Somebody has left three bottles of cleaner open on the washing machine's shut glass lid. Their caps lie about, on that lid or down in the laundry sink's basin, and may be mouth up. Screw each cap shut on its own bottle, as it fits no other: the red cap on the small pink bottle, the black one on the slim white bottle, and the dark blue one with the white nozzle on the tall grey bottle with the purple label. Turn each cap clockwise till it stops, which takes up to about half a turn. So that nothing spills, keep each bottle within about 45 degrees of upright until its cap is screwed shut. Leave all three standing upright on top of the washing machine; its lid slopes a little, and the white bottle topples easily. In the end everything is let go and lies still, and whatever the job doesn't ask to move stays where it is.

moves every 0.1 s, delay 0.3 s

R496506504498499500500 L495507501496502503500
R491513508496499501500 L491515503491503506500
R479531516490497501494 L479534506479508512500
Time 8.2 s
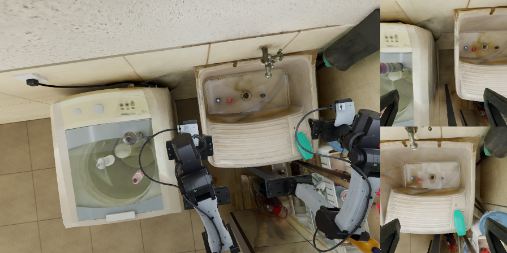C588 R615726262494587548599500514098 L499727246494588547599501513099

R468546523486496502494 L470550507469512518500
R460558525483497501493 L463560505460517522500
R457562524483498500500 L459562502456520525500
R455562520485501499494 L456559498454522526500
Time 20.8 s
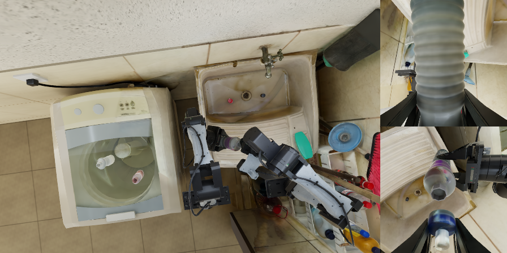C588 R552747241475595518409470530028 L540787240574563479525504597049

R502491493501497503490
R502492494501498503490
R501494495
R500498497
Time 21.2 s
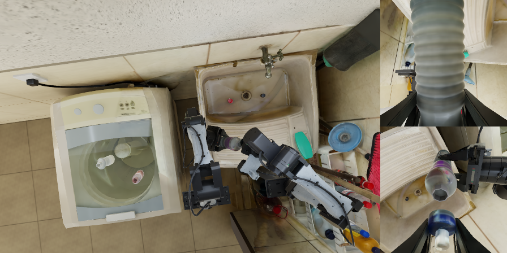C588 R552747240474595518409470528028 L540787240574563479525504597049

R498502498
R498502499
R498502500
R498501500
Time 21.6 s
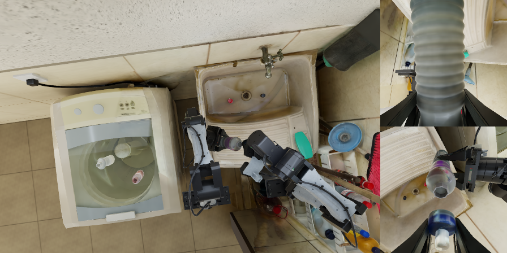C588 R553745239472594519409468527028 L540787240574563479525504597049

R499501501
hold
hold
hold
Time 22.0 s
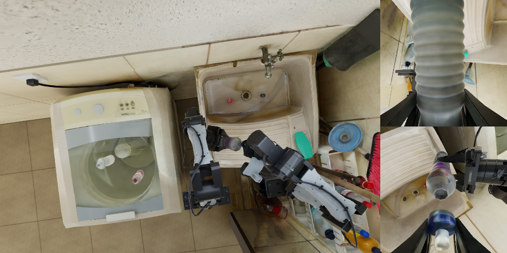C588 R553745239472594518409468527028 L540787240574563479525504597049

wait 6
R499502501
R498505501
R496512501
R495519501
R493521501
R491520502
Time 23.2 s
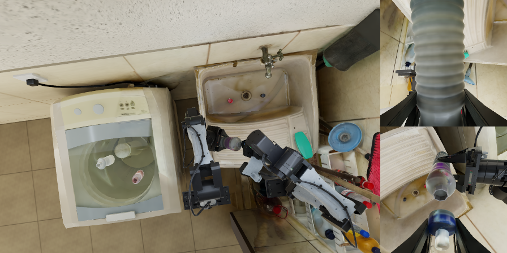C588 R552747239472594518409468527028 L540787240574564478525504597049

R491515503502501502490
R492513503502501502490
R492512504502501502490
R491514503
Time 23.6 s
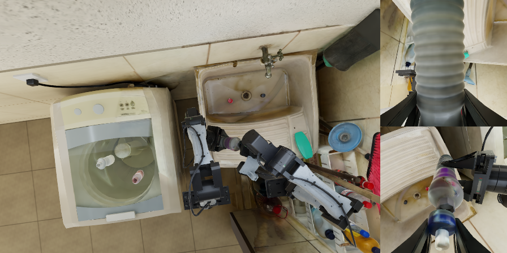C588 R551754239474595516408470526028 L540787240574564478525504597049

R492518502
R492520500 L502498501
R493516500500503500490 L502498501
R494513500499505500490 L504495499498499496490
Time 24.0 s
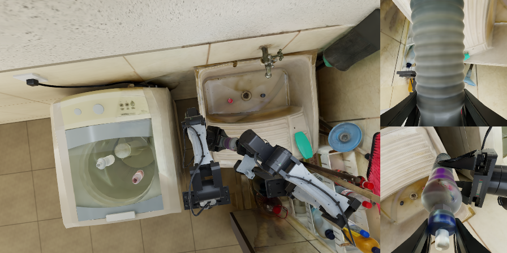C588 R549758240472594518409468526028 L539788240573565478526504597049

R495511499493518501490 L506493497497499496490
R496510499488531502490 L507492496497499495490
R496510498483547503490 L507492496497499495490
R496510498479558503490 L507493496497499495490
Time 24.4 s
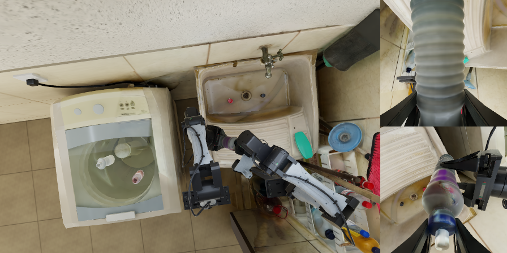C588 R548760240472594519410467530028 L538789241571567479526502597049

R495510498476565504490 L507493497497499495490
R495510499475569505490 L507493497497499495490
R494509499475571505490 L507493497497499495490
R493509499475572506490 L507493496497499495490
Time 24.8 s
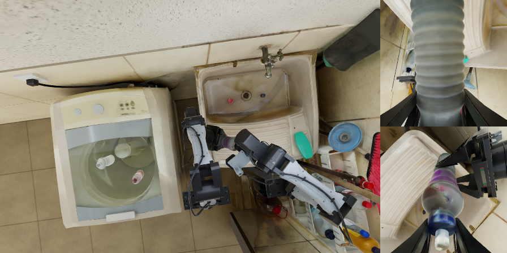C588 R549760240479597515436475573028 L538789241571567479526502597049

R493508499474572506490 L507493497497499496490
R493506500475572507490 L507493497497499496490
R492506500475572507490 L506494497498499496490
R492506500475573506490 L505495498499500497490
